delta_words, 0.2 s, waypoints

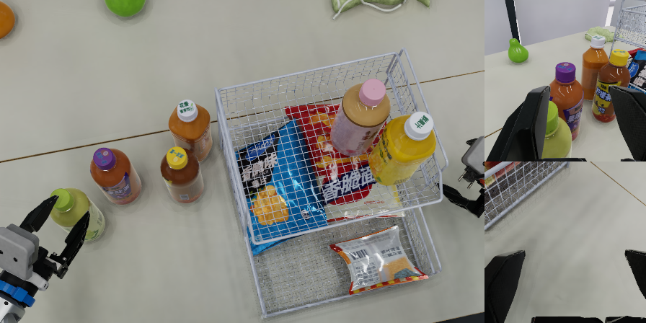R 343 880 309, -48 67 57, 62 -21 76, 82. L -230 748 199, 44 14 89, 90 -1 -44, 46. Camera 942, 0 94 34, 100 0 0

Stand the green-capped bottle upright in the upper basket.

R right 0 L left 20 down 6 near 7 ccw 1 open 1
